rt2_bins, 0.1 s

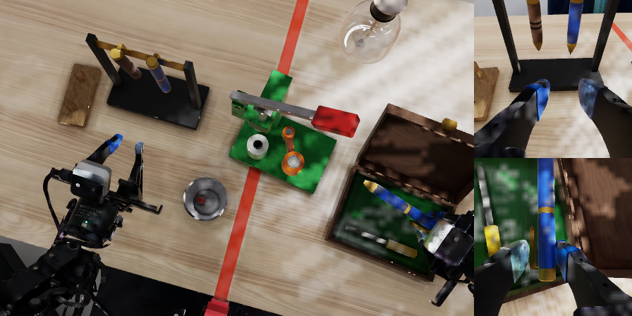R 279 -273 55, 43 54 -73, 90 -30 31, 24. L 275 184 86, 98 -6 -17, -6 -100 0, 27. Camera 135 -21 818, 21 6 -98, 27 -96 0

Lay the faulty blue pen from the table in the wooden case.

0 127 129 127 127 129 129 255 128 128 128 128 128 128 179
